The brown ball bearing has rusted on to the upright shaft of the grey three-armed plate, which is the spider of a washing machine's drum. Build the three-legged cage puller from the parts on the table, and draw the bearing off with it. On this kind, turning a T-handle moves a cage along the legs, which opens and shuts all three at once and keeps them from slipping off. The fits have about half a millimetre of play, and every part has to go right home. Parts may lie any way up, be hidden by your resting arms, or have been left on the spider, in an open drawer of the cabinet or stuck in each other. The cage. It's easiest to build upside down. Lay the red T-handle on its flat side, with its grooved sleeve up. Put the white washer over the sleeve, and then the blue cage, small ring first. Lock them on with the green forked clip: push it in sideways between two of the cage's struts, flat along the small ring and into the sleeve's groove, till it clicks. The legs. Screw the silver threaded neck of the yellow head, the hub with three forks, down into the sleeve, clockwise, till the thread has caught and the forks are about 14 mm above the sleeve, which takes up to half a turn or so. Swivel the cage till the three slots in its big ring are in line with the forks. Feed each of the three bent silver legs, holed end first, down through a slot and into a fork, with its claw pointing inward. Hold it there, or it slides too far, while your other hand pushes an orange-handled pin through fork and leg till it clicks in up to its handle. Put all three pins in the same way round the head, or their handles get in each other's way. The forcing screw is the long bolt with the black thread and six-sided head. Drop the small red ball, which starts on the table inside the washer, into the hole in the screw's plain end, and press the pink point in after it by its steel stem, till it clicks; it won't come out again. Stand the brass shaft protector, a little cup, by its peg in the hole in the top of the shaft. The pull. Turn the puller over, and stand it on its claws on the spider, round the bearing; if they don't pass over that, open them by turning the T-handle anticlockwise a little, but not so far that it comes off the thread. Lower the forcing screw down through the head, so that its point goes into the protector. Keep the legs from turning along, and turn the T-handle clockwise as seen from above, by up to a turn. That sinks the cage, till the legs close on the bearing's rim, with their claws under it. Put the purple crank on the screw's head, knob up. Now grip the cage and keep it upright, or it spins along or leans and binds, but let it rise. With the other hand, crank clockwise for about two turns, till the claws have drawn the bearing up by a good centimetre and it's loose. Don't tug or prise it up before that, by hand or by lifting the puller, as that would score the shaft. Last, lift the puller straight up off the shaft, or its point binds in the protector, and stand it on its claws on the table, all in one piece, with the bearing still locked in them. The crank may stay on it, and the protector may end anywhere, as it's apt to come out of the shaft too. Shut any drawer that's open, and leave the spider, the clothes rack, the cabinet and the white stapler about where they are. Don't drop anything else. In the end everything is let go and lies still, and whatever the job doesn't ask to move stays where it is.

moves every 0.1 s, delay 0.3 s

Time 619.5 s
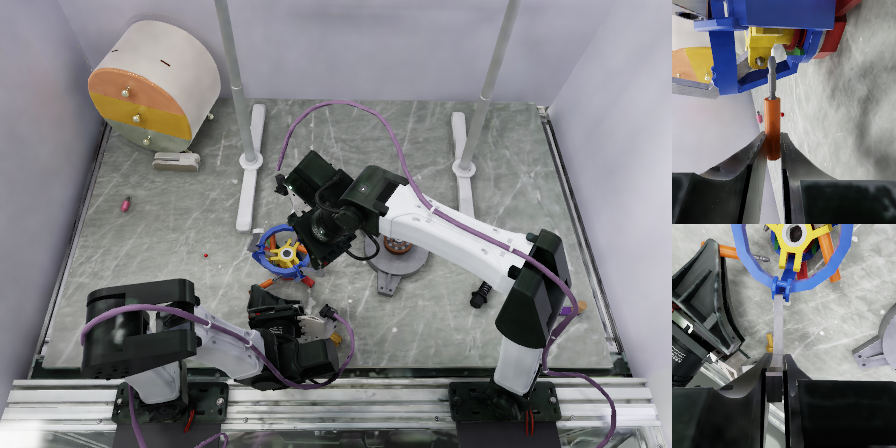C559 R499697348462591519570515569009 L473723346494528596516595473011

hold
hold
R501500500
R502500501
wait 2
R501500500
R500501500
R500501501
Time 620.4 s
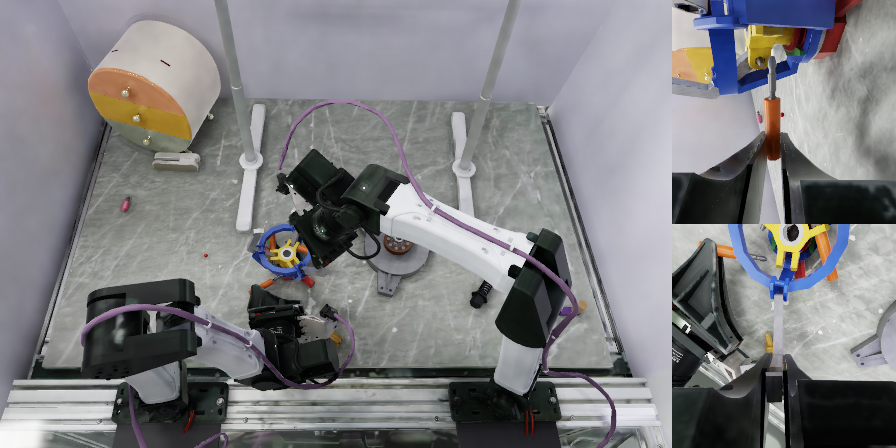C559 R500697348463591519571515569009 L473723346494528596516595473011

R500502501
R500502501
R500502501
R499502501
R499502501
R500502501
R500502501
R500502501
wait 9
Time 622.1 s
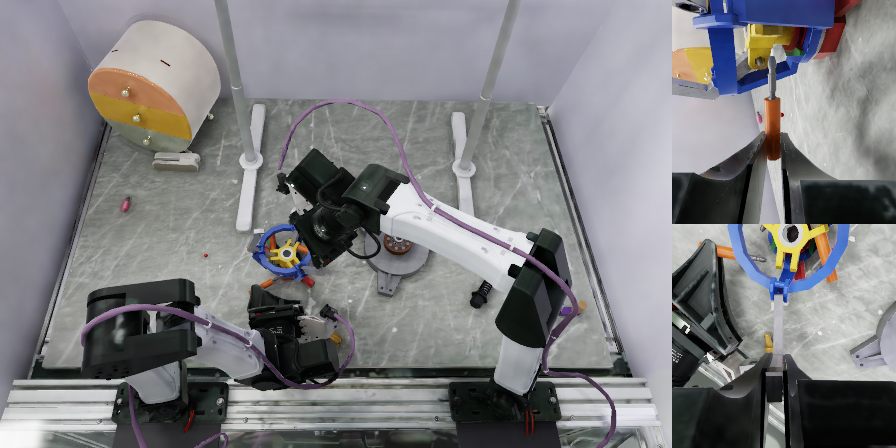C559 R500698349462591518570515569009 L473723346494529596516595473011

R499500499501501497491
R497500498503501495491
R496499497503502493491
R495496497505504492491
R495497496505506492491
R496497496506507493491
R496497496505508494491
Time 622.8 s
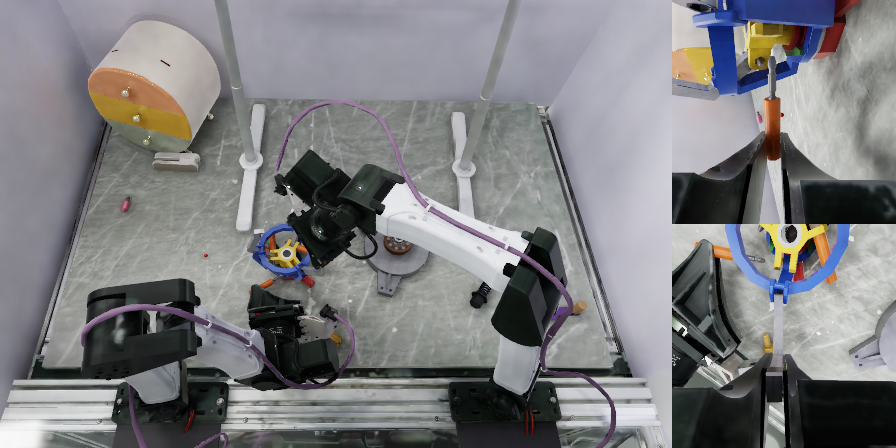C559 R499698349465592519571513569009 L473723346494529596516595473011

R495497496505508494491
R495497496505508494491
R495496495506509493491
R498495495504507495491
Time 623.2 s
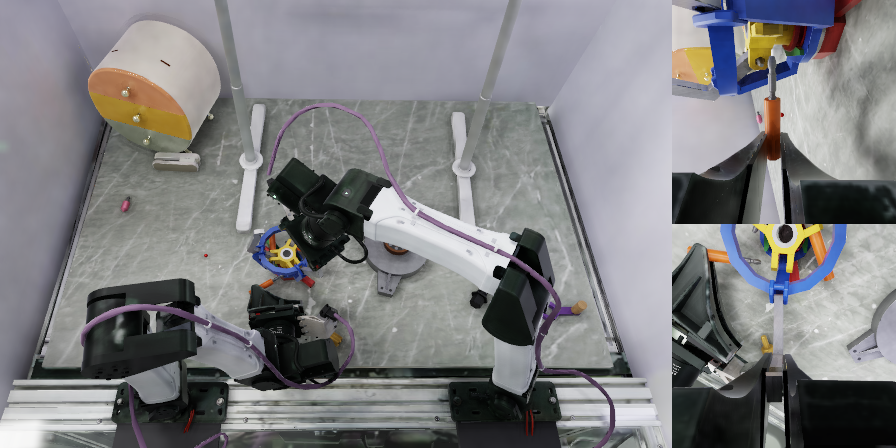C559 R498699348472593524574505567009 L473723346494529596516595473011

R500495496503505496491
R502495496502503498491
R503494496501503498491
R502494496501502498491
